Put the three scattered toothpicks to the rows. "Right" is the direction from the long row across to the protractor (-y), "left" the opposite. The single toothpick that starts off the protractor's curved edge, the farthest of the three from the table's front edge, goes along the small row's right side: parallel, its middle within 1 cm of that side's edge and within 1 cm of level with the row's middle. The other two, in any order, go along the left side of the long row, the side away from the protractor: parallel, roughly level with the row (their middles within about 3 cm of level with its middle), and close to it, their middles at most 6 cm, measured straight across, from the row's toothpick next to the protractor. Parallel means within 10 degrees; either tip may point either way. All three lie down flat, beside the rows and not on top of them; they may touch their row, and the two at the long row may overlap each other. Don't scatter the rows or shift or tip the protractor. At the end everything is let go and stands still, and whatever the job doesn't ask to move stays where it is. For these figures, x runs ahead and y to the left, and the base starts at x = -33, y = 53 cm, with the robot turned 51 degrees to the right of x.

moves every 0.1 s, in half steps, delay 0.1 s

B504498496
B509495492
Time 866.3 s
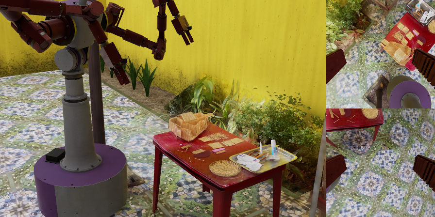C520 R460604610546588485527471408092e353515572 L541595798545588484469498405093e496607854 E500556

B513493488
B516491487
B517489485
B517489485
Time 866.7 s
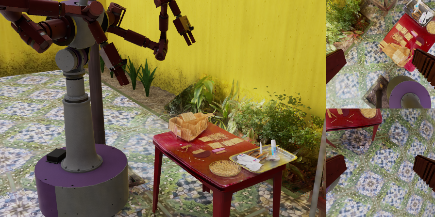C520 R460604607545588485526471408092e352515570 L544595794545588483468498405093e499607850 E500556

B517489485
B517489484
B517489484
B517489484
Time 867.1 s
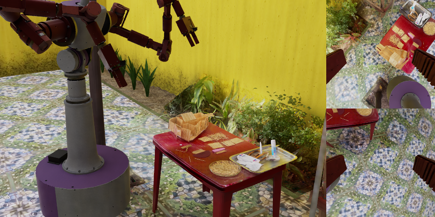C520 R459604601545588483523471407092e350515567 L548595785545588482465498406093e505607843 E500556

B517489484
B517489485
B517489485
B517489485
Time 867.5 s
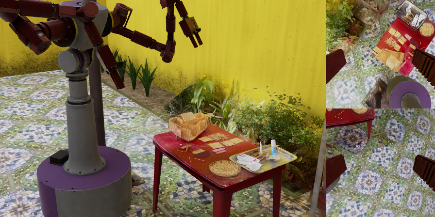C520 R458604594544588482520471407092e347515564 L552595775544588480462498407093e511607835 E500556

B517489484
B517490484
B517490484
B517490484
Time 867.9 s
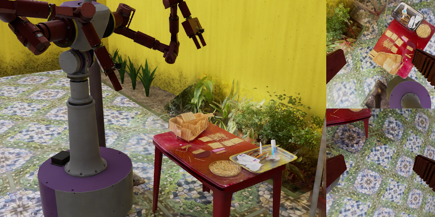C520 R456604588544588481517471406092e345515561 L556595766544588479460498409093e517607827 E500556

B517489485
B517489485
B517489485
B517489484
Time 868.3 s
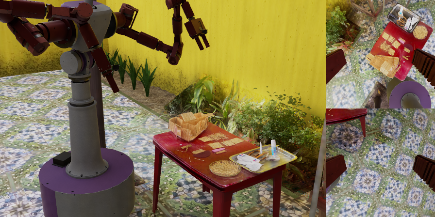C520 R455604582543588479515471406092e343515558 L559595757543588478457498410093e522607819 E500556

B517489484
B517489484
B517489484
B517489485
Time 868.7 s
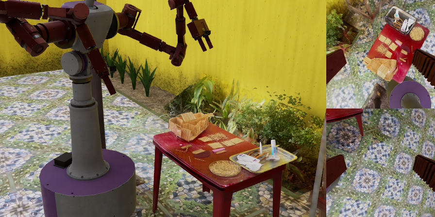C520 R452604576543588478512471405092e340515555 L562595748542588477454498411093e527607811 E500556

B517490485
B517490485
B517490484
B517489484
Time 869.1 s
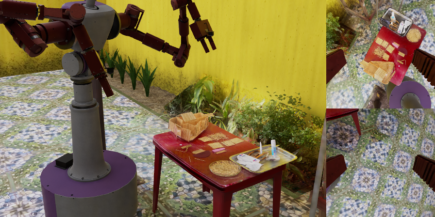C520 R451604570542588477509471405092e337515552 L565595739542588475452498412093e532607802 E500556

B517489484
B517489484
B518489484
B518490485
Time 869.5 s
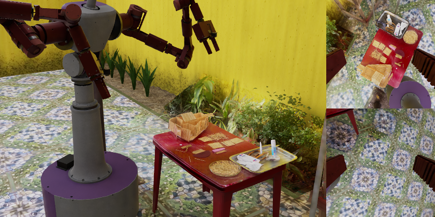C520 R448604563541588476506471405092e334515550 L568595729541588474449498414093e536607794 E500556

B518490485
B517490485
B517489485
B517489484
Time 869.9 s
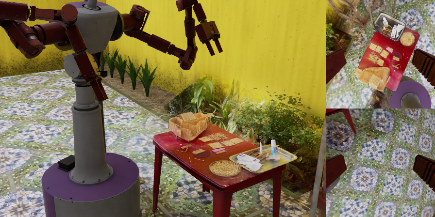C520 R446604558540588474503471404092e332515547 L571595719540588473447498415093e541607785 E500556

B517489484
B517489484
B513492489
B509495493
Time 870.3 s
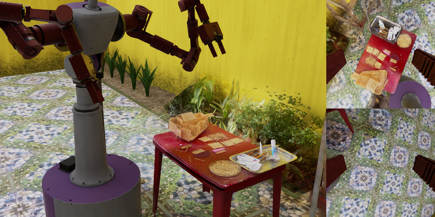C520 R443604552540588473501471404092e329515545 L573595710539588472444498417093e545607777 E500556

B505497496
hold
hold
hold
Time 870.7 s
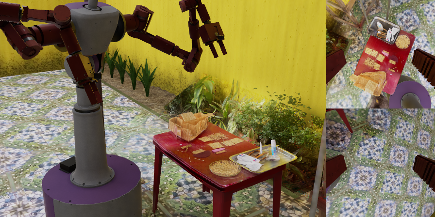C520 R442604550539588473500471404092e328515544 L573595707539588471443498418093e546607773 E500556

hold
L499516486502504503500e498504497
L498558450510516507500e489516485
L489616407519530513500e477532472
L471676375526540518500e465546461
L451726365528548522500e453558455
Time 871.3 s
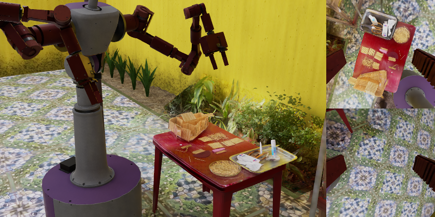C520 R442604550539588473500471404092e328515544 L572613693529593475431502428093e542612769 E500556

L428760374528552522500e444562454
L402786393529554519500e433566452
L385786423526554516500e430564455
L383760454522550514500e432554461
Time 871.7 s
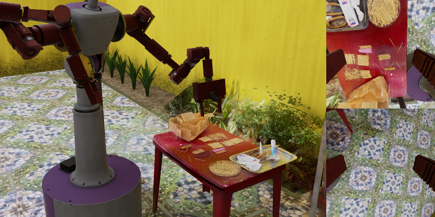C520 R442604550539588473500471404092e328515544 L556669668508599488408503461093e531624760 E500556

L387722478519546509500e435546466
L410662496514534505500e447534474
L444596501508520504500e467520485
L478536501504506502500e488508494
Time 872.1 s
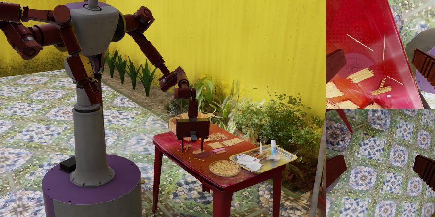C520 R442604550539588473500471404092e328515544 L535711664500600500400500491093e519633754 E500556

L494506499
hold
hold
hold
L500506497500502500460
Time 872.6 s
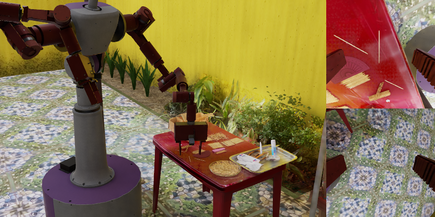C520 R442604550539588473500471404092e328515544 L533713664499600501400499492093e518634753 E500556

L502512496498502501460
L500514497498502501460
L500512497500502500461
L500510497500500500477
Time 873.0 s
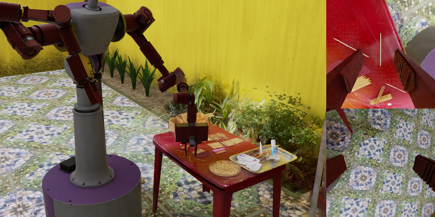C520 R442604550539588473500471404092e328515544 L534715663499600500400499493034e518634752 E500556

L499510496499500498492
L500508497
L499508498
L500508500
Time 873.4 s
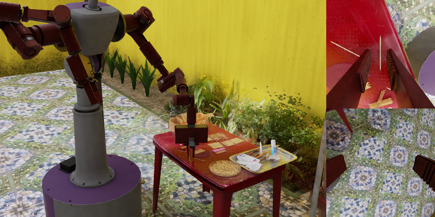C520 R442604550539588473500471404092e328515544 L534717662500600500400500493020e517634752 E500556

L500506500
L500506500
L500506500
L500506500
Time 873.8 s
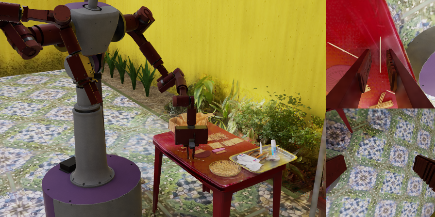C520 R442604550539588473500471404092e328515544 L534718662500600500400500493020e517634751 E500556

L500506500
L498506501
L497504500
L500504500
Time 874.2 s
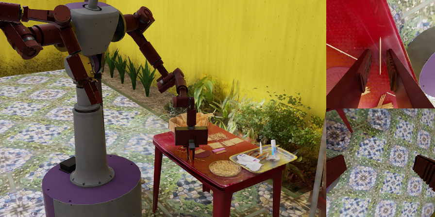C520 R442604550539588473500471404092e328515544 L534720662500600500400500493020e516634751 E500556

L500506500
L500506500
L500504500
L500504500
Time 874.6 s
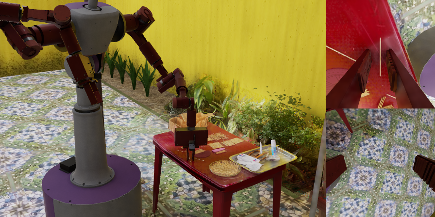C520 R442604550539588473500471404092e328515544 L534721662500600500400500493020e516634751 E500556

L500504500
hold
hold
hold
hold
L499502498
L500504500
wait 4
L499502498500502500481
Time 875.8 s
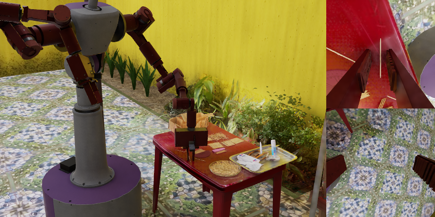C520 R442604550539588473500471404092e328515544 L534721662500600500400500493020e516634751 E500556

L499502498500502500481
hold
hold
hold
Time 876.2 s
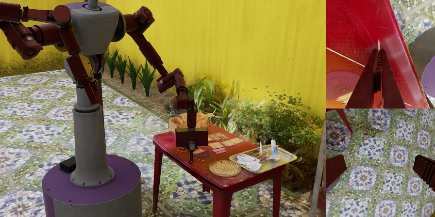C520 R442604550539588473500471404092e328515544 L535721661501600499400501494000e516634751 E500556

hold
L498490501
L498478501
L497484500
L502486506
L505480514
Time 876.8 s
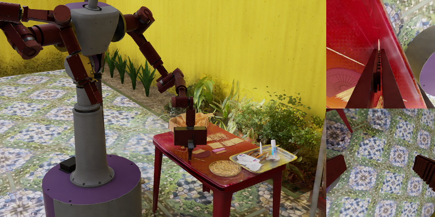C520 R442604550539588473500471404092e328515544 L533719662500600500400500495000e516634751 E500556

L507478517
L504486512
L501496504
hold
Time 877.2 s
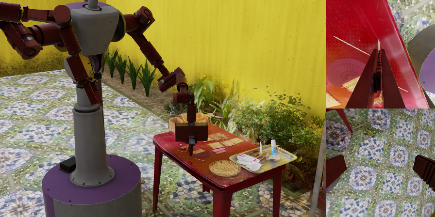C520 R442604550539588473500471404092e328515544 L534715664500600500400500495000e518634754 E500556

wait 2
L500500500500498500500e500500500
L500500500500492500500e497502500
L501498502498486501500e494504502
L502498503498480501500e492506503
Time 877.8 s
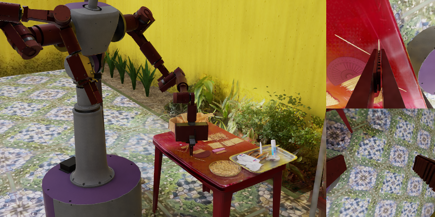C520 R442604550539588473500471404092e328515544 L535715664500600499400500491000e518634754 E500556

L502498503498472501500e491508504
L504496505498466501500e486510505
L505496506498460501500e483514507
L506498508498456501500e483514507
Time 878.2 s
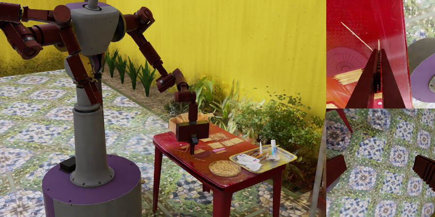C520 R442604550539588473500471404092e328515544 L536714666500600498405499468000e515636756 E500556

L507498510498452501500e480516510
L508498514498450501500e478516511
L507500517498446501500e477516512
L510500520498442501500e477518512
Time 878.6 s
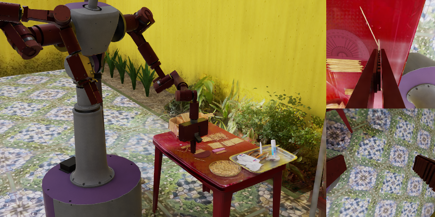C520 R442604550539588473500471404092e328515544 L538714668500600497424498435000e511639758 E500556

L511502522500442503500e477516512
L510502525500440503500e474516512
L510504527500440503500e472516513
L511506532501440502500e472516513
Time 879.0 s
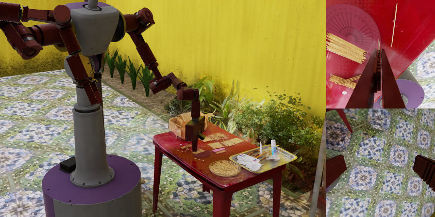C520 R442604550539588473500471404092e328515544 L541714673500600496461497408000e506643760 E500556

L510506535501442502500e473516514
L510506535501444502500e475514513
L509508536501444502500e474514512
L508508534501448502500e475512510
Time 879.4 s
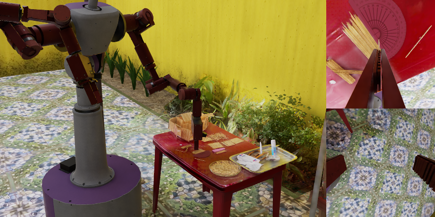C520 R442604550539588473500471404092e328515544 L543715680501600497505497400000e501646763 E500556

L506510535502452503500e477512509
L505508534502456503500e480510510
L505508531503462500500e481508509
L504508526503466500500e483508507
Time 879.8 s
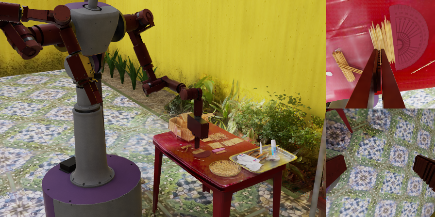C520 R442604550539588473500471404092e328515544 L544716688500600499540499408000e496648765 E500556

L503506520501472502500e488506507
L502504516500482500500e491504504
L500502510502490499500e494502505
L499502506e498500501
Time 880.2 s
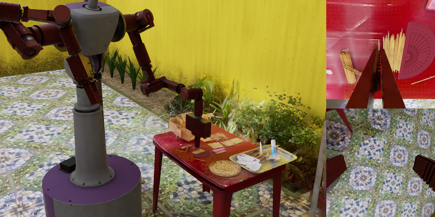C520 R442604550539588473500471404092e328515544 L545717692500600500555500417000e494649766 E500556

L500500500
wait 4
L500502500
L500504500
L500506500
L499506498
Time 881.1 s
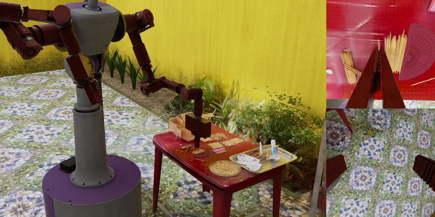C520 R442604550539588473500471404092e328515544 L545718692500600500556500417000e494649766 E500556

L500504497
L500504497
L500504500
L500504500
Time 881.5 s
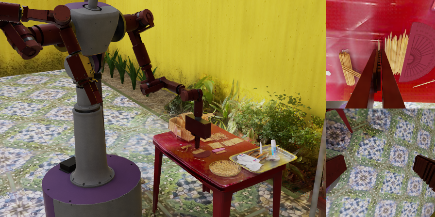C520 R442604550539588473500471404092e328515544 L545719692500600500556500417000e493649766 E500556

L500506500
L500506500
L500506500
hold
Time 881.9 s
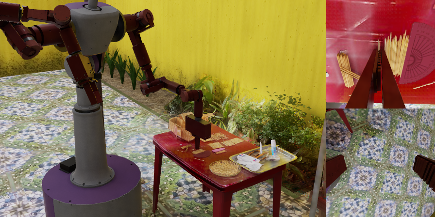C520 R442604550539588473500471404092e328515544 L545720692500600500556500417000e493649766 E500556

hold
hold
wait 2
L500492500498500501518
L498482501498500501518
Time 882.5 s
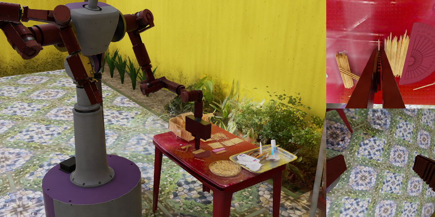C520 R442604550539588473500471404092e328515544 L545720692500600500556500417006e493649766 E500556

L490480500500500500508
L482482496
L482484496
L492492499
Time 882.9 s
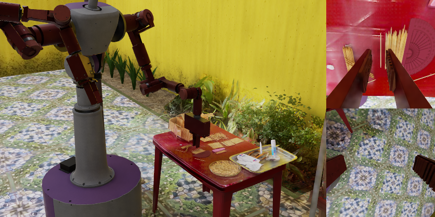C520 R442604550539588473500471404092e328515544 L543716691500600500556500417018e493649766 E500556

hold
hold
hold
L496500498500504500500e501500502
L492498496500518500500e504498505
